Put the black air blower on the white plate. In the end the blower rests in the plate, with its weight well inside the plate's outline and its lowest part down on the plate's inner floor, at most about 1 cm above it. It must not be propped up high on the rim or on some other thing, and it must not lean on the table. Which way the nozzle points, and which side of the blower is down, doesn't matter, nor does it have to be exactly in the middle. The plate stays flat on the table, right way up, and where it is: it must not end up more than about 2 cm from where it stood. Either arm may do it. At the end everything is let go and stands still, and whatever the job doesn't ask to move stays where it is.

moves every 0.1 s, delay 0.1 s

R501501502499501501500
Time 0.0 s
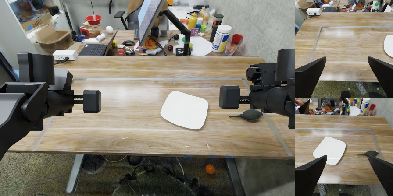C547 R570589336503565576600498498087 L443593336499568573600502500087

R506502506498505503500
R511504511495510506500
R517508517493515509500
R522511521491519511500
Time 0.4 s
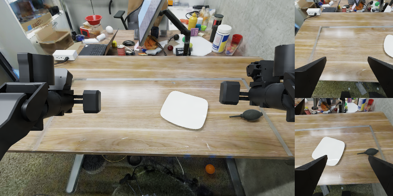C547 R573591339506569573599503489086 L443593336499568573600502500086

R527517524490523512500
R530521526489527513500
R534526527489529513500
R537529525489531512500
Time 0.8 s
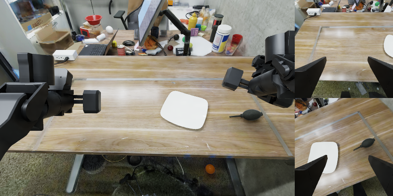C547 R584599349516580557589514456086 L443593336499568573600502500086

R539534523489532511500
R538537520490533510500
R537539516491532508500
R536538511492530506500
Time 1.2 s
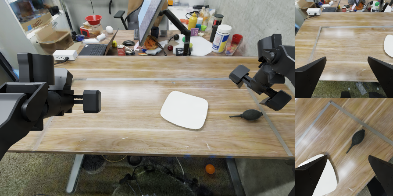C547 R598613358525591534558514420086 L443593336499568573600502500086

R533537507493527505500
R529533504494524503500
R524528502495520502500
R517521501497515501500
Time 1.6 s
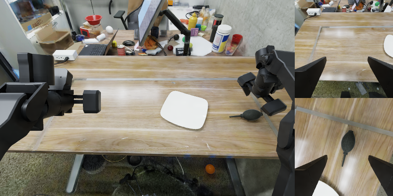C547 R611628360529595514525507403086 L443593336499568573600502500086

R510511500499509501500
R504504500499504500500
hold
hold
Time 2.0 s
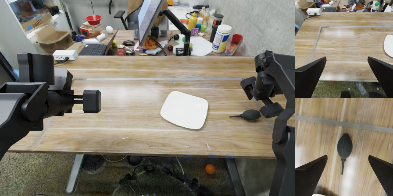C547 R614633360530595508514504401086 L443593336499568573600502500086

hold
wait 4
R506519504499501500500
R517557510497504500500
R520568509496505500500
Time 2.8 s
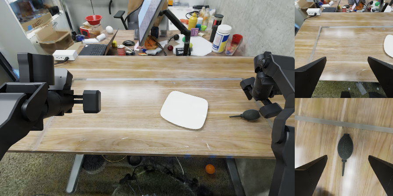C547 R615634360531595508514504401086 L443593336499568573600502500086

R510541503497503500500
R502508501
R500496501
hold
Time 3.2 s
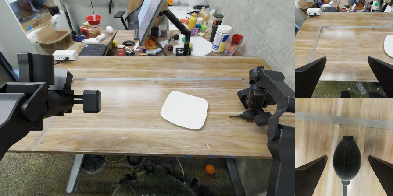C547 R619652362531595503509500400086 L443593336499568573600502500086

hold
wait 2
R499500500500499500460
R500500500500500500460
R500500500500500500463
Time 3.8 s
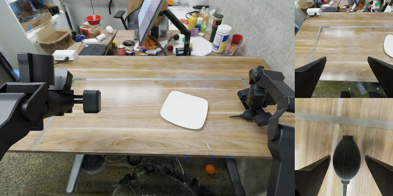C547 R619652362531595503509500400062 L443593336499568573600502500086

R500499500500500500485
R500500500500500500493
R500500500500500500493
R493485499500500500494
R479460495500500500504
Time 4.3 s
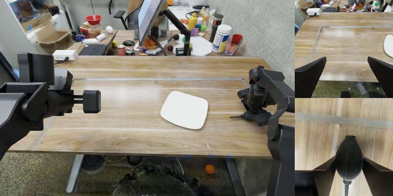C547 R619651362531595503509500400042 L443593336499568573600502500086

R474451493
R484471495
R498493499
R502502500
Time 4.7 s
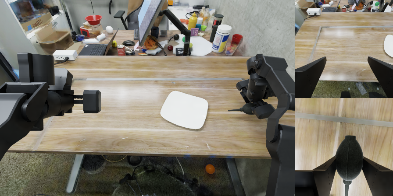C547 R612638360531595503509500400042 L443593336499568573600502500086

hold
hold
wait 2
R491500504500497500500
R468501514500489500500
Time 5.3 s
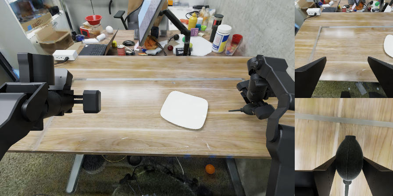C547 R612638361531595503509500400042 L443593336499568573600502500086

R438503525500479500500
R411503530500471501500
R395504527501467501500
R390503519501466500500
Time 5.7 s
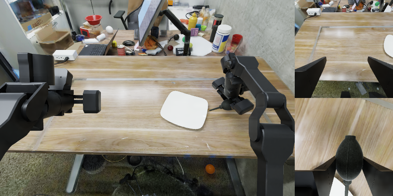C547 R585639370528595512539500408042 L443593336499568573600502500086

R397504509501469500500
R415502502501474500500
R448501499501484501500
R480500499500494500500
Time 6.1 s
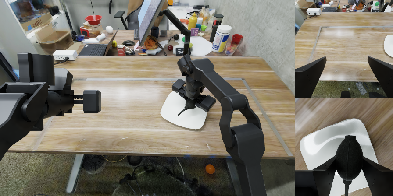C547 R550641373521595523570502429042 L443594336499568573600502500086

R498501499
hold
hold
hold
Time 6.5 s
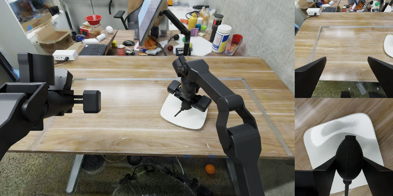C547 R545641372519595524574501433042 L443594336499568573600502500086

hold
R500509505
R499527512
R499533513
R500520507
R500504502
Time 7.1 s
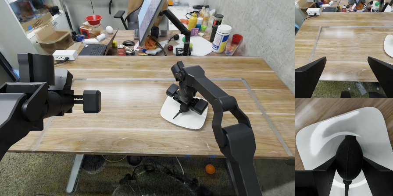C547 R545650376519595524574501433042 L443594336499568573600502500086

hold
hold
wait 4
R500499500500500500540
R500500499500500500540
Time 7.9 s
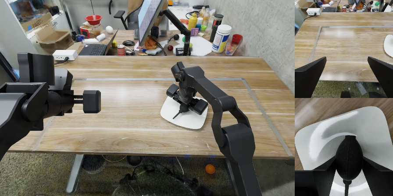C547 R545650376519595524574502433048 L443594336499568573600502500086

R500499500500500500532
R500500500500500500510
hold
hold
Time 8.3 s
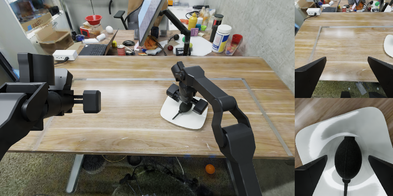C547 R545650376519595524574502433086 L443594336499568573600502500086

R497479489
R495438468
R495427461
R498458476
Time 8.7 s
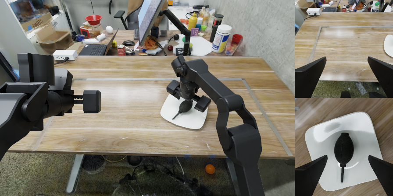C547 R544635369519595524574502433086 L443594336499568573600502500086

R500492495
R501503500
hold
hold
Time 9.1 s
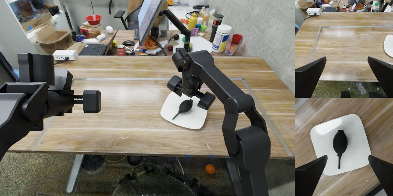C547 R543629365519595524574502433086 L443594336499568573600502500086

hold
hold
hold
hold
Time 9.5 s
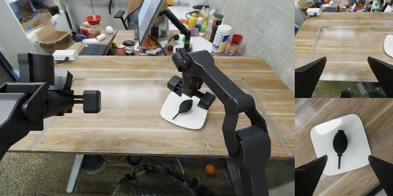C547 R543629365519595524574502433086 L443594336499568573600502500086

hold
hold
hold
hold
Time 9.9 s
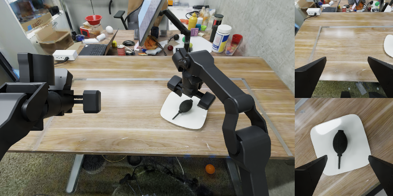C547 R543629365520595524574502433086 L443594336499568573600502500086

hold
hold
hold
hold
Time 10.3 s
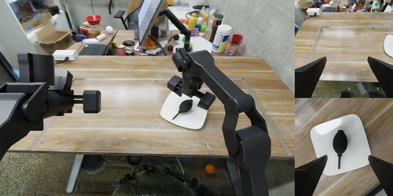C547 R543629365520595524574502433086 L443594336499568573600502500086

done
